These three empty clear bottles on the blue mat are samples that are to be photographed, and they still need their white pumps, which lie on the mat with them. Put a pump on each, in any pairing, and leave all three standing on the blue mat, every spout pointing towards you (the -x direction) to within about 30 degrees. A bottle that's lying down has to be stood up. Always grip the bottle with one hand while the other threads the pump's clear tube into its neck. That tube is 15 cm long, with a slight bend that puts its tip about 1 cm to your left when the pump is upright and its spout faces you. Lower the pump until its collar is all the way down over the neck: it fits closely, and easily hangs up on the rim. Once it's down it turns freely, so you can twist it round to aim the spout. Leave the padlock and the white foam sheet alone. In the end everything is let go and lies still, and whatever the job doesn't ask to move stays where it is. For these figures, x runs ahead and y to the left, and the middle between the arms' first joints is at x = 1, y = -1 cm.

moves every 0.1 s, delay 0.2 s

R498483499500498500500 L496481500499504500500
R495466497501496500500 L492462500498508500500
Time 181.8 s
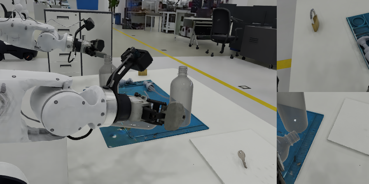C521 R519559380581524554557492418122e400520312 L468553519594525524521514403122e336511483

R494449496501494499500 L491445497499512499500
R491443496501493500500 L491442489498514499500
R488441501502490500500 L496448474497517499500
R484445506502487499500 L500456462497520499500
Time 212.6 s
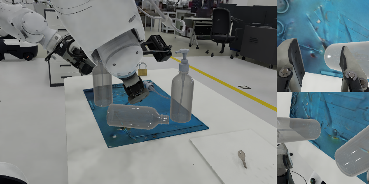C521 R497557413511565575541566437101e472464310 L464561475575565512557443441052e351503506

R514508485485519515500 L550505509481480511500
R515508484484519515500 L551505509481480511500
R516508483484519516500 L552504512483481512500
R514507486488515512500e504506509 L553505515482480514500e579480512
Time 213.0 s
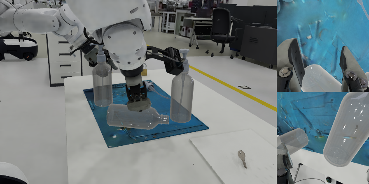C521 R501562406512583554505554416101e474463312 L481565478559580510579444476052e370512500

R511506488491512508500e502508505 L556505517481479515500e578479502
R503503494496506505500 L556503517482478514500e575478491
R502500499 L553502514483479513500
L539503507487485510500
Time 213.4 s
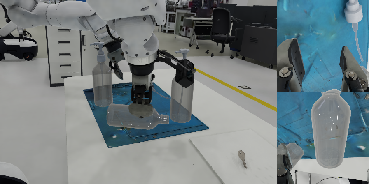C521 R505564401508591540484541410101e475464315 L499570483539592501591462515052e396507501

L529502502490489507500
L515500499494494504500
L505499499e509492500
hold
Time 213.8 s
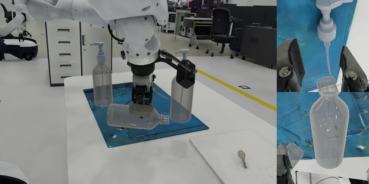C521 R505564401508591540484541410101e475464315 L511571485529595492590475535052e413501496

L500500503
L500499502
L500500501
hold
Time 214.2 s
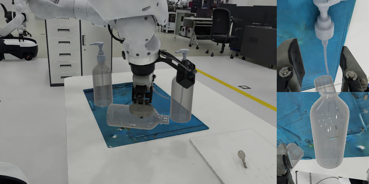C521 R505564401508591540484541410101e475464316 L511571485529595492591476535052e415499496

hold
R501507504 L502507500
R502516507 L505515500
R501525509 L507522499
R502529510 L508525497e517490490
R502530510 L507521497e516490491
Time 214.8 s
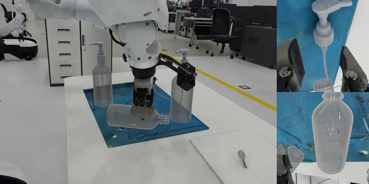C521 R506569404508591541484541410101e476467319 L512576485529595491590476535052e417498494

R502530510499502500500 L505515500
R502524508e500520513 L504506500
R500519506e498517509 L501502499
R500510502500501501460 L501500499501501500460
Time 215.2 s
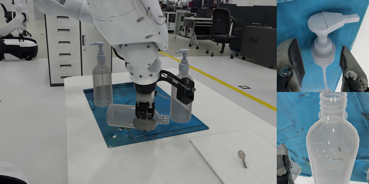C521 R507579409509591540484541410101e478473326 L514583484529595492590476535052e422495491

R499504500500500501460 L500500500501501500460
R500501500500500500460 L500500499500500500461
R499501500500500500460 L500501499500500500472
R499501499500500500460 L500501499500500500472
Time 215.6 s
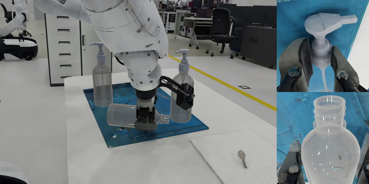C521 R508582410508591540483541410070e478476328 L515583484529595492591476535029e422495491

R498501499500500500460 L500500499500500500472
R498501499
hold
hold
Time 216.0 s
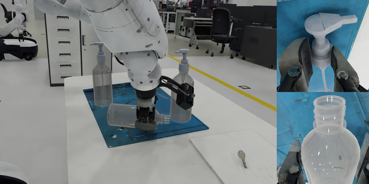C521 R508582410509591540483541410070e477476328 L515583484529595492591476535029e421495492

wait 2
L495485500500502498490
L489471500501503497490
L489466495503510491490
L490468488506516485490
L490471482508520481490e468491538
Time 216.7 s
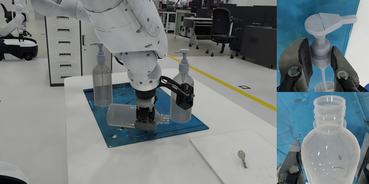C521 R508582409509591540483541410070e477476327 L513573482534594492591469528029e415496499

L490473480508522480490e472485536
L491473484509523480490
L495470484509522480490
L494471481509522480490
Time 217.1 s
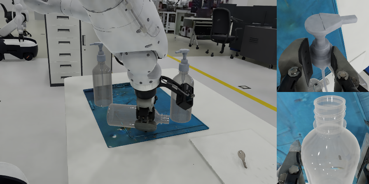C521 R508582409509591540483541410070e477476327 L510561473558581487581442497029e403494511

L495470480509522480490
R498489500500499499490 L494471481509522480490
R497477500500499498490 L495471481509522480490
R499470502502496487490 L495471481508522481490
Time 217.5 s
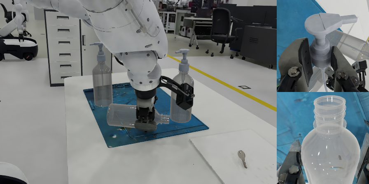C521 R506581409508592540483540410070e477475326 L509549464574563475554423465029e397488518

R500469505504494478490 L496470480508522480490
R494472506505492475490 L496470480509522479490e494494506
R494474506504491473490 L496471480509521480490e496496504
R495475504504490472490e489506481 L496471479508521480490
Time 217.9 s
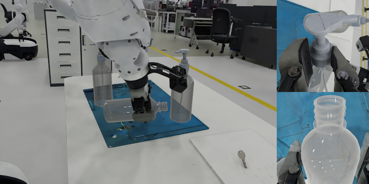C521 R506571409529585544502545411070e475472318 L507536455579543456514418444029e394484522

R495475505504490472490e489509483 L497471479508521480490
R496477504504492473490 L498471481508521480490
R494477505504491473490 L498470480509521480490
R494481506503492472490 L498470479509521480490
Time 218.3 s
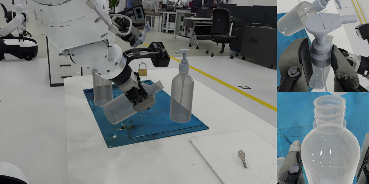C521 R505562410555564554533543416070e472474313 L505524446572527436471427438029e395482523

R494484509503493472490 L498469478508522479490
R492489516502495472490 L499469478508521479490
R494493519501497471490e498533522 L499469477508521479490
R491496526501497471490e495540529 L499467476508522479490e523499488
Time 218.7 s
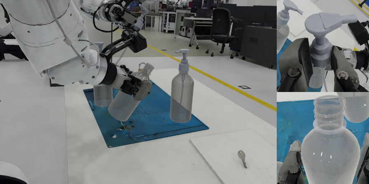C521 R504554414570535562556527422070e471481316 L503512437554516418433449446029e401480521

R493497528501499471490 L500466477508521479490e525498486
R495501524501500477490 L499466476508521479490
R498506517501501484490 L498467475508521479490
R502510508500501492490 L499477479506517482490
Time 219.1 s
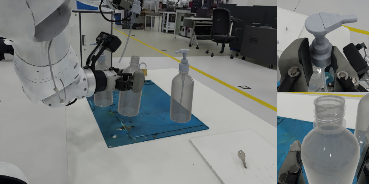C521 R500553425576504565565504424070e469494327 L500501427530515406408479468029e410478516

R503512503 L498488483504514486490
R504509500 L498505491502508493490
R503507501e493509500 L500515497502502497490
R503502502e495506499 L500513500
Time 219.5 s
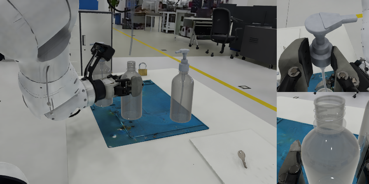C521 R500559426577500564564500423070e466500332 L499495420513516402401500487029e418475512

R504500499 L500505500
R504500500
R504500500
R503500500
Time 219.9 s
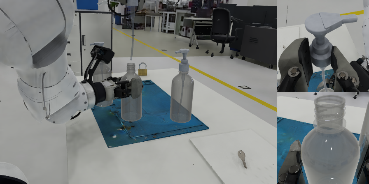C521 R500559427576499565565500424070e465502332 L499499421514517402401501486029e419475511

R503500499
R503500499
R503500500
R502500500
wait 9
L500502500
L500504501
L500512502501500501490
L499519503e502498499
L496531503e502503497
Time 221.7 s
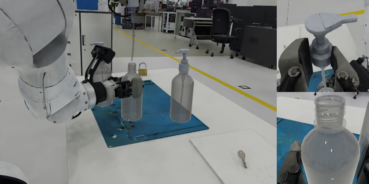C521 R500559427576499564564500424069e465502332 L499500421514517402401501486028e419475511

L496542505
L496552504
L496560502
L497558500e508519479
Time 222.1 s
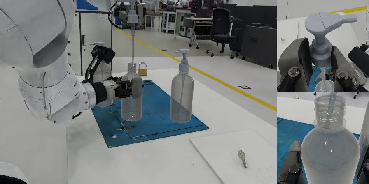C521 R500559427576499564564500424069e465502332 L498515423514518403401502486028e420479508

L498553498e512514477
L498539498
L499525498
L500511499
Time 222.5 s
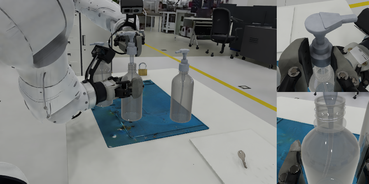C521 R500559427576499564564500424069e465502332 L498535423514518403401500486028e422485502

L499505499
L499501499
hold
hold
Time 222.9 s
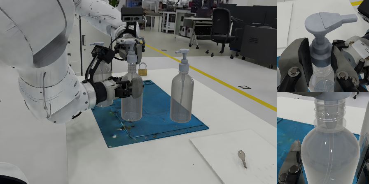C521 R500559427576499564564500424069e465502332 L498538423514518403401500486028e423487499

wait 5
L501501501499500502490
L502502502498500503490
L502503501
L500504500e507493496
L499504501e507491498
L500504503
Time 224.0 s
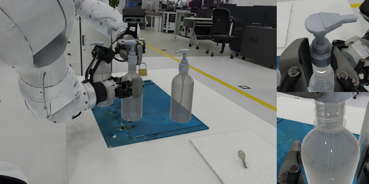C521 R500559427576499564564500424069e465502332 L498538423514515402401497486028e424487498

L500503501
L500503500
L501503500
L502504501e508493495
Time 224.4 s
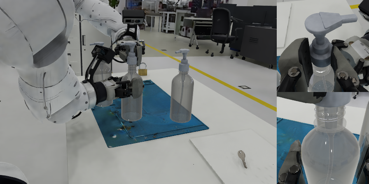C521 R500559427576499564564500424069e465502332 L498539423513516402401497486028e425485497

L501505502e508492496
L499506502503501500490
L499505502
L499505502
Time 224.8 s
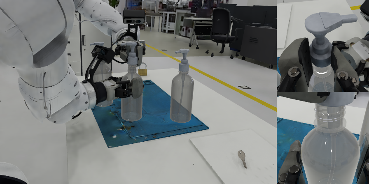C521 R500559427576499564564500424069e465502332 L498539423513515402401497486028e427484496

L499505502
L499505502
L499505502
L499505502
L499505502
L499505502
L499505502
L499505502
L499505502
L499505502
L499505502
L499504504
L499503505
L498503505
L498504506
L499504505e504493499
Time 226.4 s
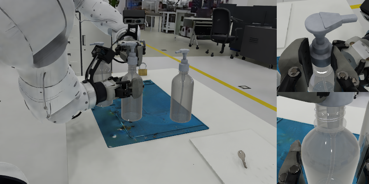C521 R500559427577499564564500423069e465502332 L498539423513516402401497486028e427483496

L500504504e506492497
L500504503
L501504502
L500505502
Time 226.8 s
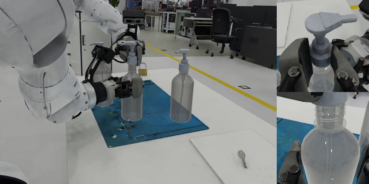C521 R500559427577499564564500423069e465502332 L498539424513515402401497487028e428481496

L499505502
L499505502
L499505501e503497498
L499505501e503497498
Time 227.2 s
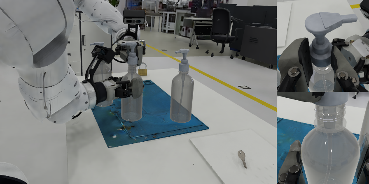C521 R500559427577499564564500423069e465502332 L498539424513516402401497486028e429481496

L498505502
L498504502
L499504502
L499505502
